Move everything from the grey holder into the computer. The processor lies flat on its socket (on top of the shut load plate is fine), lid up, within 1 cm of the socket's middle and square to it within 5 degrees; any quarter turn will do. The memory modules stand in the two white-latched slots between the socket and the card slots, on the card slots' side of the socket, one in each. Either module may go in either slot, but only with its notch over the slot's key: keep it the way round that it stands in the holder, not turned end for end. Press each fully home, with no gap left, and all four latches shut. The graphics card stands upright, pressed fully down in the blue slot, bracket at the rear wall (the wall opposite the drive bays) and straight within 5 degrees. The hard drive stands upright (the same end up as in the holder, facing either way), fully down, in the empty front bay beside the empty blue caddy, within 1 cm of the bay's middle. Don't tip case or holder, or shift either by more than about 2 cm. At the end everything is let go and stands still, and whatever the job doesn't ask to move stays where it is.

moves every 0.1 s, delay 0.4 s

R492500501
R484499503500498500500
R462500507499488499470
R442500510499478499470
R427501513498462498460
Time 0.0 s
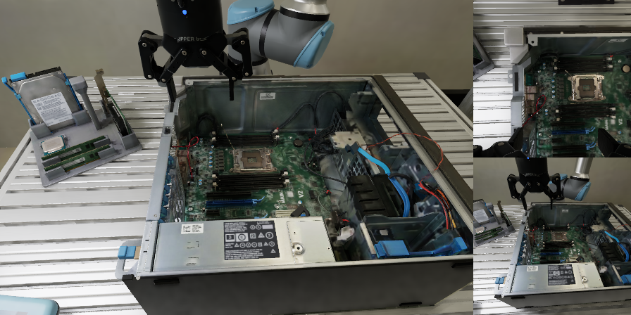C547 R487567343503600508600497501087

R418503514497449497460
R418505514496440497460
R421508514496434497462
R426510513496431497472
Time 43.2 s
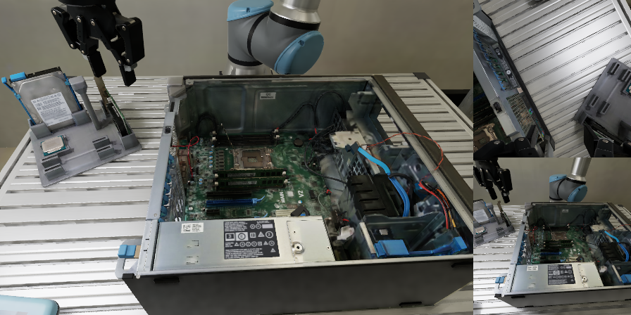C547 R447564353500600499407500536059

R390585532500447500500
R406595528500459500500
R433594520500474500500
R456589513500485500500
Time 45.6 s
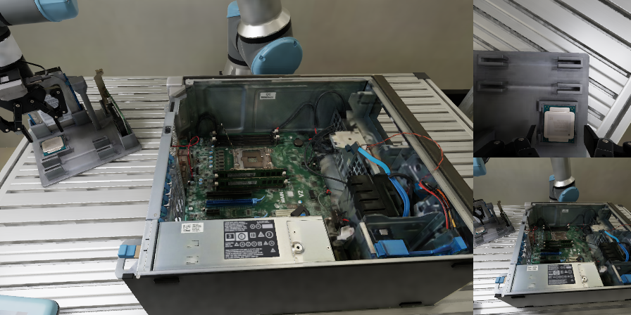C547 R393609368500600500417500444059

R500511500
R500506500
R500503500
hold
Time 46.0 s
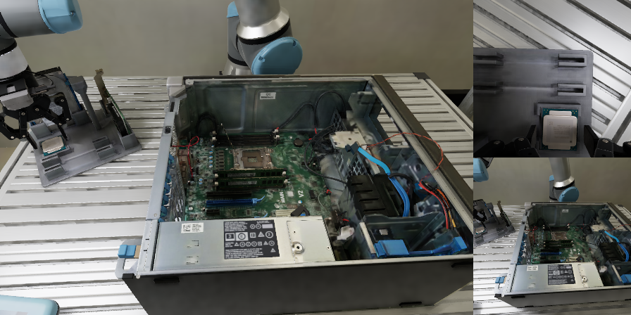C547 R393615368500600500417500444059

hold
hold
R500500500500501500460
R500500500500501500460
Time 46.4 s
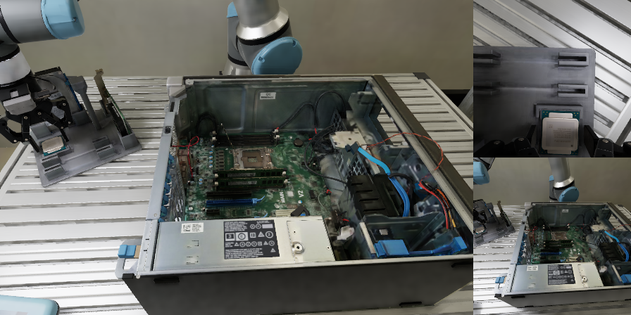C547 R393616368500600500417500444059

R500500500500501500460
hold
R500500500500500500460
R501499500500500500460
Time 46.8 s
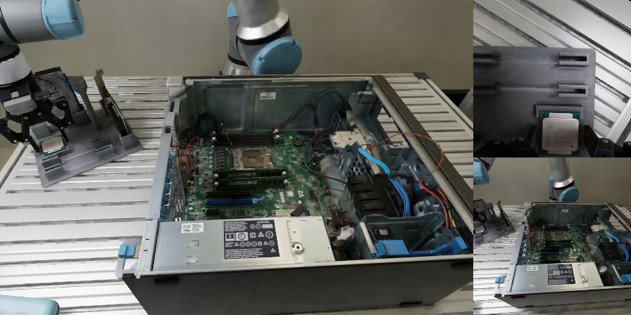C547 R393616368500600500417500444059

R501499500500500500460
hold
R500492500
R499485499
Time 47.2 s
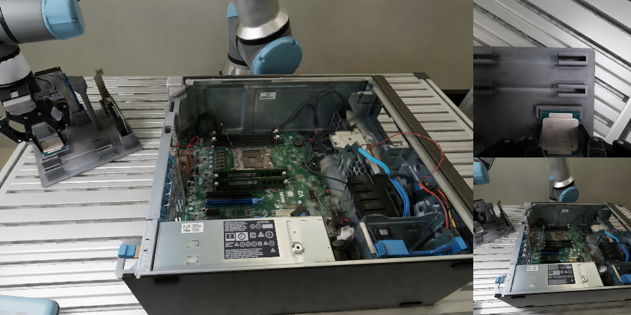C547 R393616368500600500417500444045

R498465499
R497447499
R508428498
R520414497500501500490
R542412495500507500490
R560414493500512501490
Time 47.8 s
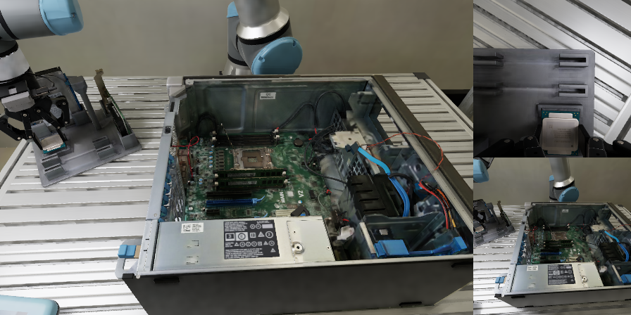C547 R393613368501600500417501444045

R577422492500523501490
R590431491500532501490
R600442491500543500490
R605449491500552500490
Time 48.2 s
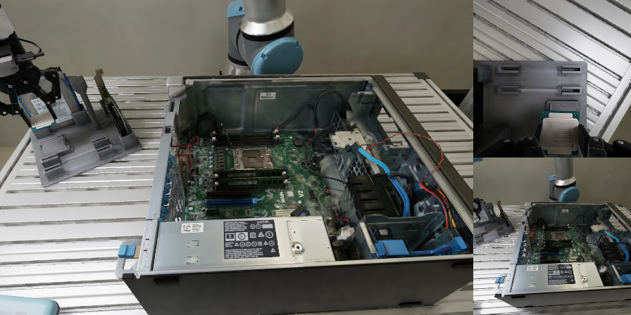C547 R398595367501600500416501446045

R608458491500559500490
R608464491500564500490
R608472491500567500490
R607478491500569501490
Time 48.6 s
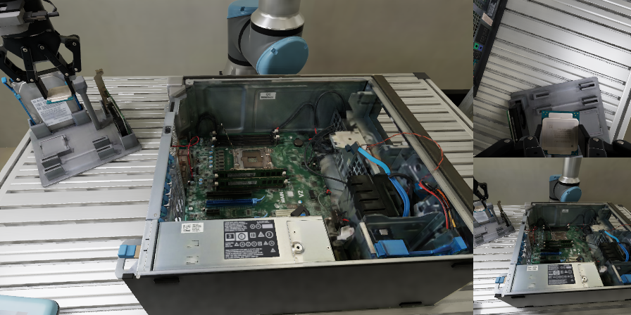C547 R418578365500600500405500468045

R607486491500569501490
R608492491500570501490
R612502491500571500490
R616510490500572500490
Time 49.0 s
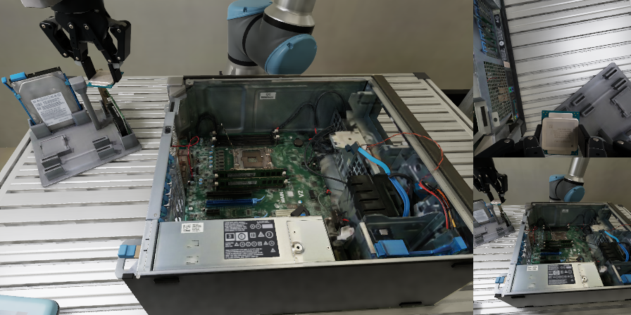C547 R443569363500600500402500519045

R617526490500569500490
R618539490500567500490
R610560491500560500490
R602577492500553501490
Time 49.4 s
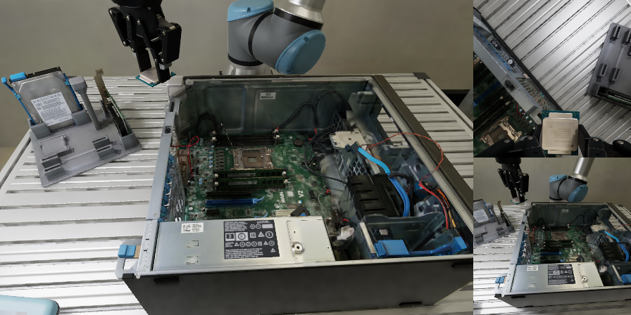C547 R467566361500600500425500566045

R583591495499541501490
R564599497500529500490
R541592499500517500490
R524581501500509500490
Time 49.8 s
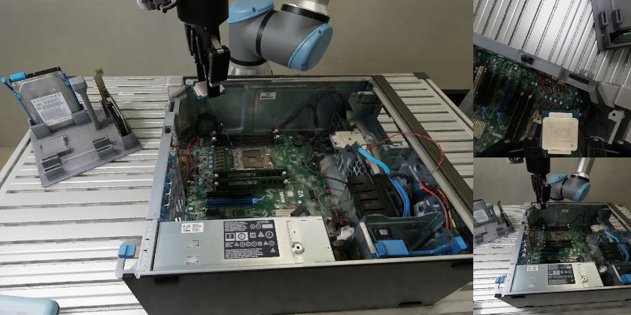C547 R490573358500600500464500593045

R513563501500504500490
R506548501
R503531501
R502518500
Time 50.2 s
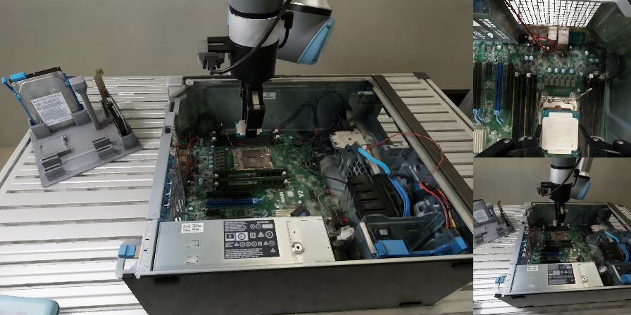C547 R507595357500600500491500600045

R501510500
R501504500
R500502500
hold
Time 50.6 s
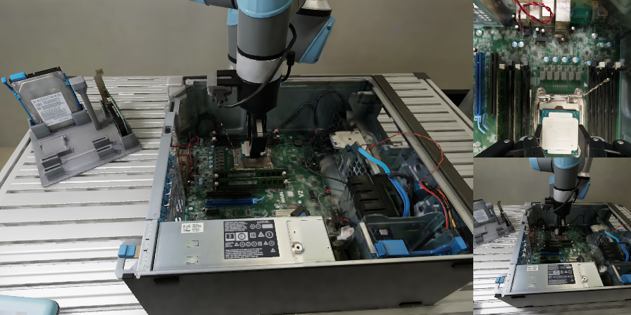C547 R509609357500600500494500600045

hold
hold
hold
R500501499
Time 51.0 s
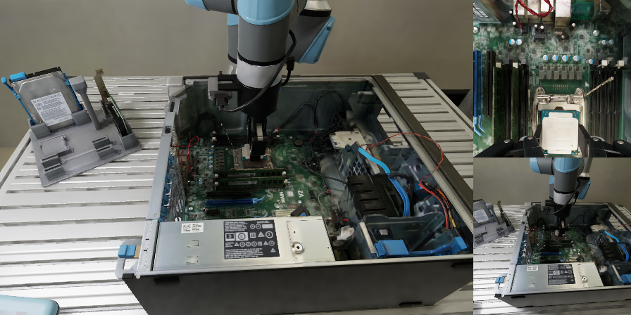C547 R509610357500600500494500600045

R500502499
R500503499
R500503500
R500504500
R500504500
R500503500
R500503500
R500503500
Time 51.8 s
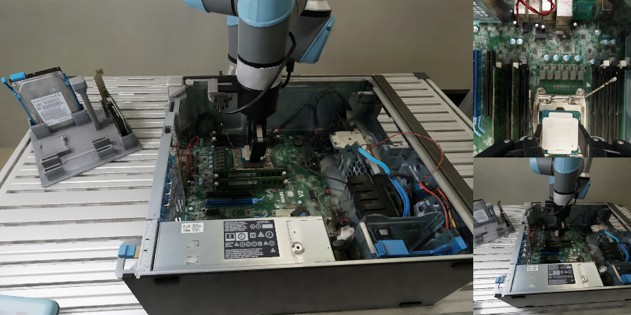C547 R509610357500600500494500600045

R501504500
R501504500
R500504500
R500504500
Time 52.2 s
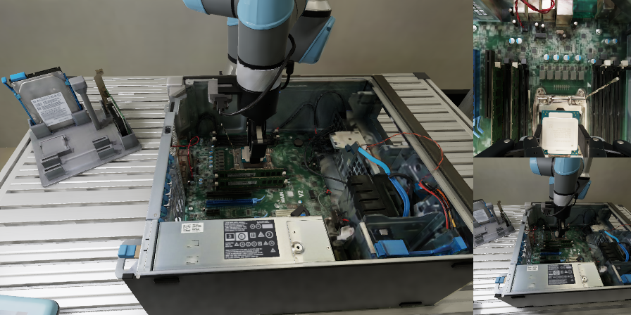C547 R509611357500600500494500600045

R500504500
R500504500
R500504501
R500504501
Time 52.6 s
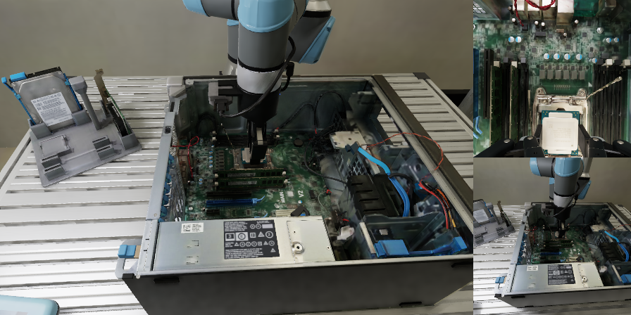C547 R509612357500600500493500600045

R500504501
R500503500
R500503500
R500502500
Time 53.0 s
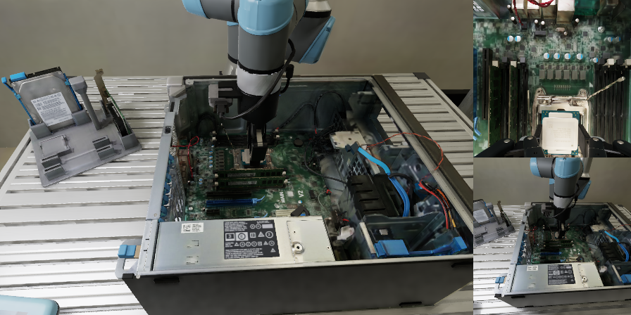C547 R509613357500600500493500600045

hold
R500500500
hold
R500499500
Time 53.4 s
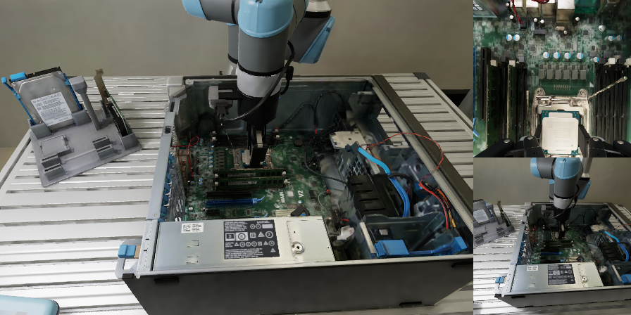C547 R509614357500600500493500600045

R500498500
R500497500
R500496500
R499496500
R499496499
R499497499
R499498499
